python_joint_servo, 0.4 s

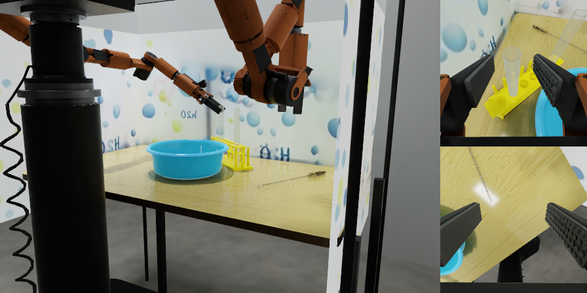R joints 130 -85 -72 -105 -14 146 17, 368 -391 220, -3 1 -100, -70 -71 2, 73. L joints 34 102 75 30 -35 -74 -96, 635 -49 193, 20 -79 -58, -97 -25 0, 47. Camera -532 -668 308, 87 46 -19, 47 -88 0
right.servo_j([2.272, -1.490, -1.258, -1.835, -0.250, 2.553, 0.293])
right.gripper.move(0.073)
left.servo_j([0.585, 1.775, 1.304, 0.527, -0.614, -1.288, -1.677])
left.gripper.move(0.047)

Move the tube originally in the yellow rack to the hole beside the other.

right.servo_j([2.272, -1.483, -1.254, -1.836, -0.247, 2.555, 0.288])
left.servo_j([0.583, 1.771, 1.300, 0.493, -0.619, -1.267, -1.656])
left.gripper.move(0.002)
